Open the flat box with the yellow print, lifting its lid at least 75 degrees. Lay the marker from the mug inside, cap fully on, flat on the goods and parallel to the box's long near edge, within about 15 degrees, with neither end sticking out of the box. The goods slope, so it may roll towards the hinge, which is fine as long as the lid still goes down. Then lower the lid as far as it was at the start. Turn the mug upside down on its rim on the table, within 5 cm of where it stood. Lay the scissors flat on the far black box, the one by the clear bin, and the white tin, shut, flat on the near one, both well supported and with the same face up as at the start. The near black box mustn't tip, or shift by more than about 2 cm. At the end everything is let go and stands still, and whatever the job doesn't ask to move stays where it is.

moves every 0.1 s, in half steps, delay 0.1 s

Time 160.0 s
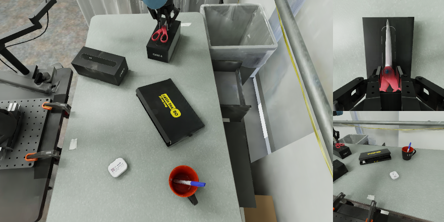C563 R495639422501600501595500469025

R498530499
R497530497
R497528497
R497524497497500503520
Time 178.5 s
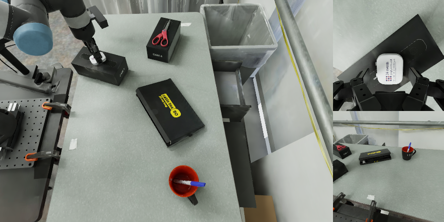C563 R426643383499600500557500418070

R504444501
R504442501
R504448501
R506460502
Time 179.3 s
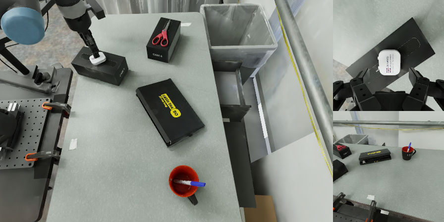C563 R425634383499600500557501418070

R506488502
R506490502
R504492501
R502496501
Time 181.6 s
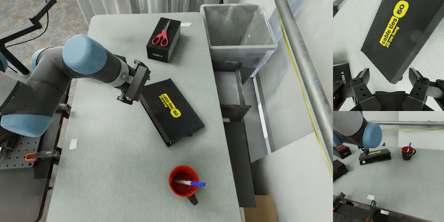C563 R479640339533589531454544423070

R567504295542582486500
R542504341533562489500
R522504396521540492500
R510506440514524496500
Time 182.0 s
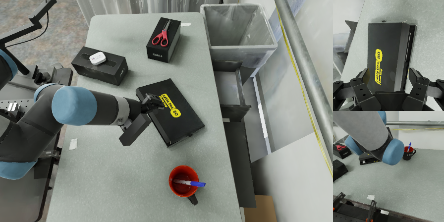C563 R488639314550581532435559453070

R503506470507512498500
R500508487504506501500
R497508495
R496508499
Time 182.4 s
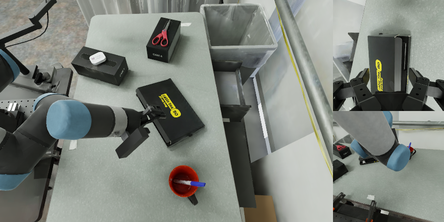C563 R489639308554579531432562460070

R496508501
R497506503
R497504503
hold
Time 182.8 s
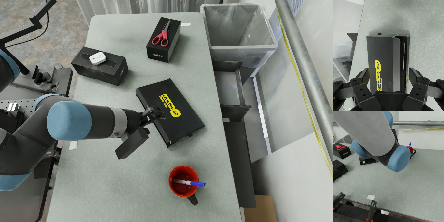C563 R489640308553579531432562461070

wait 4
R509508505
R513516511
R521524513
R527528515
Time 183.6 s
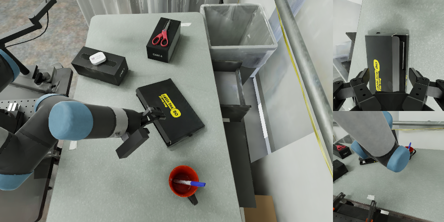C563 R489641309553579531431561461070

R525526514
R527528515
R529528515
R531530516
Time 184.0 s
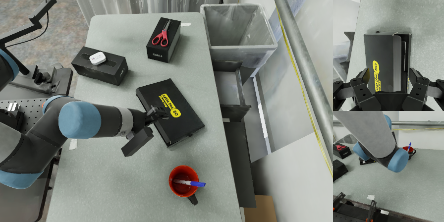C563 R492645311552579531431561461070

R531532516
R527528513
R527526513
R527526513
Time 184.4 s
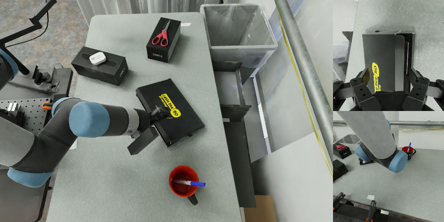C563 R495649313552579531431561461070

R524520510
R519514506
R515498505
R514486502
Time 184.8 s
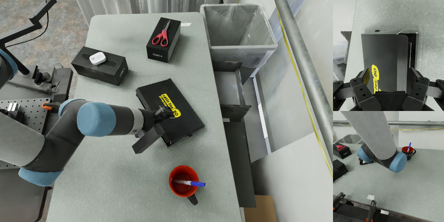C563 R497652314552579531431561461070

R514472502
R514462502
R515452505
R513452504
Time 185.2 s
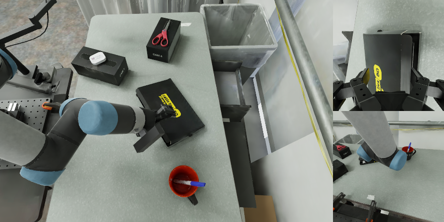C563 R498650315552579531431561461070

R515450505
R517448505
R519446506
R521446507
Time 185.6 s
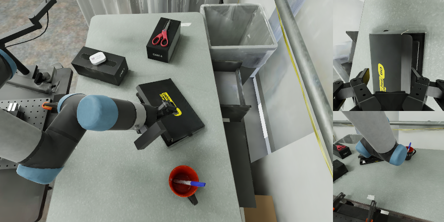C563 R499645315552579531431561461070

R517456505
R519456506
R521454507
R525452508
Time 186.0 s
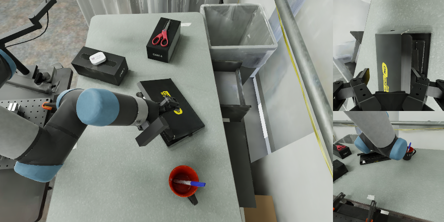C563 R501641316552579531431561461070

R526448510
R524454510
R526454510
R528454511
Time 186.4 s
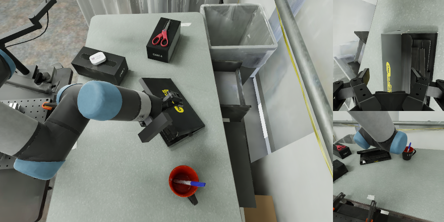C563 R503636317552579531431561461070

R530454512
R531452514
R531452514
R533454515
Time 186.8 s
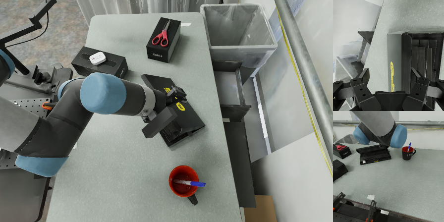C563 R506632319552579531431561461070

R535456515
R536456518
R538458518
R540458519
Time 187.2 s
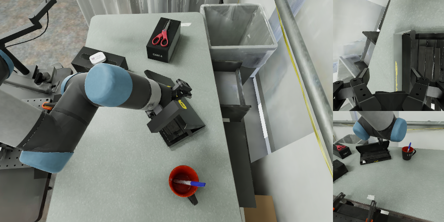C563 R509628321552579531431561461070

R540458519
R535464515
R534470517
R536474518
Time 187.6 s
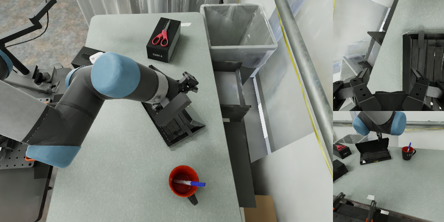C563 R513624323552579531431561461070

R538476518
R541478521
R543478522
R543478522
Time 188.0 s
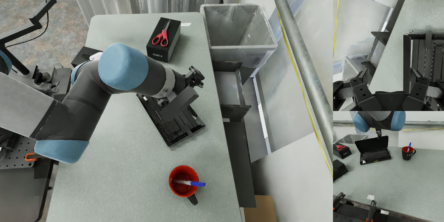C563 R518621326553579531431561460070

R543478522
R536482518
R538484518
R538486520
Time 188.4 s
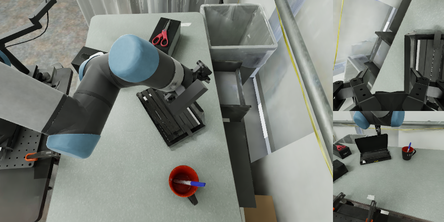C563 R522619328553579531431561460070

R541488521
R543490522
R545490523
R547490523
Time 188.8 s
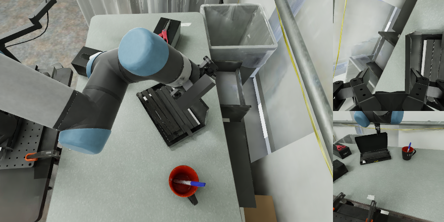C563 R526618331553579531431561460070

R547490525
R547492525
R545494525
R538496520
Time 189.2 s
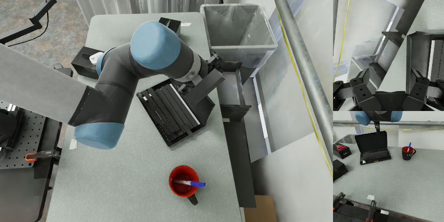C563 R532617334553579531431561460070

R531496516
R513490504
R497482495
R485476489
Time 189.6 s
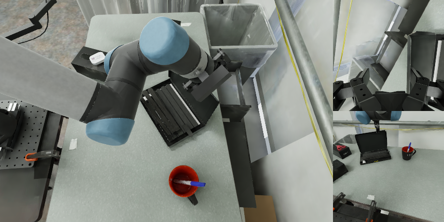C563 R535617335552579531431561460070

R478468485
R472466481
R471464478
R469462478
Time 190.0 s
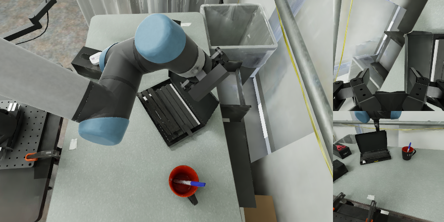C563 R532614334552579531431561460070

R469462478
R467462477
R469462478
R476470482
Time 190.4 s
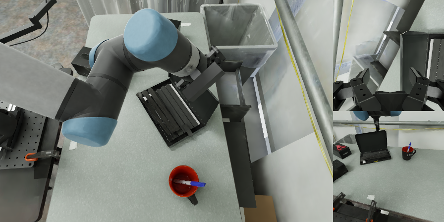C563 R529611332552579531431561460070

R484476484
R491484489
R496488492
R498490493
